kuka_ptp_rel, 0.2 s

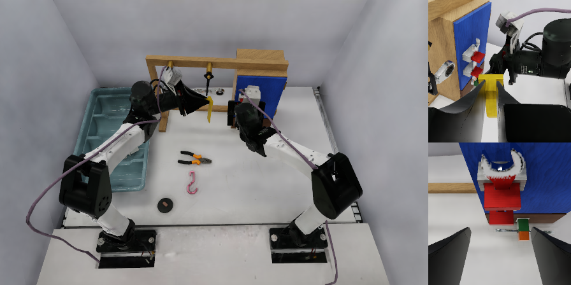R joints 34 91 62 3 34 15, 425 -125 201, 93 -5 -36, -5 -100 -1, 77. L joints -20 93 69 31 52 -15, 381 24 334, 31 -95 8, -94 -29 18, 14. Camera -167 10 942, 53 -2 -85, -2 -100 1

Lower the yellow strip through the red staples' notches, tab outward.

R: GRIP(78.2)
L: PTP_REL {A1 -0.30, A2 3.42, A3 2.49, A4 8.34, A5 1.95, A6 -4.38}
L: GRIP(0.0)
